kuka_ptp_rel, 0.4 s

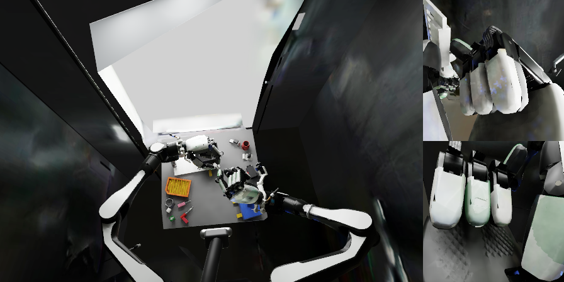R joints -39 -44 40 -30 81 -108, 361 -28 315, 40 80 -46, 28 -58 -77, 20, tips 47 91 68, 52 49 74, 23 78 2, 36 76 -13, 48 75 -28. L joints 12 -79 93 72 -55 -50, 418 -1 232, -76 -64 -13, 60 -76 26, 11, tips 30 -94 63, 34 -60 67, 9 -85 -1, 27 -83 -16, 40 -82 -29. Camera 74 8 1189, 43 0 -90, -4 -100 -2

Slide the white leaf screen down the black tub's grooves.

R: PTP_REL {A1 -1.21, A2 1.29, A3 -2.99, A4 9.27, A5 -1.00, A6 7.91}
R: GRIP(25.6)
L: PTP_REL {A1 -3.11, A2 -2.26, A3 3.42, A4 9.30, A5 -0.86, A6 6.06}
L: GRIP(0.0)
